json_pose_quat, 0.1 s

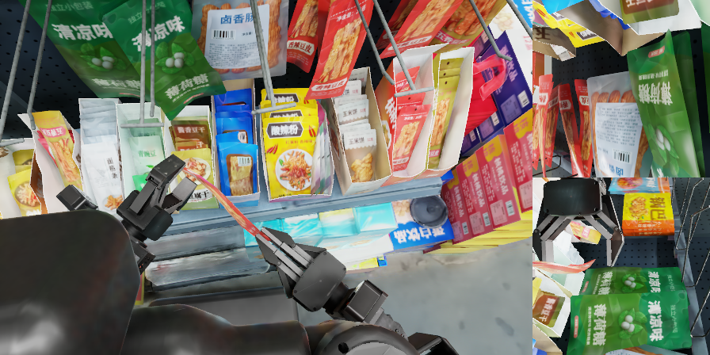R 157 -171 230, 72 70 0, 70 -72 0, 6. L 285 -52 227, 75 -67 0, 0 0 100, 90. Camera 63 -156 753, 35 -4 -94, -10 -100 1
{"right": {"position": [0.157, -0.171, 0.230], "rotation": [0.267, -0.657, -0.266, -0.653], "gripper": 0.006}, "left": {"position": [0.285, -0.052, 0.227], "rotation": [0.644, 0.647, 0.288, 0.290], "gripper": 0.090}}

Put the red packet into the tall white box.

{"right": {"rotation": [0.267, -0.656, -0.266, -0.654], "gripper": 0.000}, "left": {"rotation": [0.645, 0.646, 0.288, 0.290], "gripper": 0.086}}
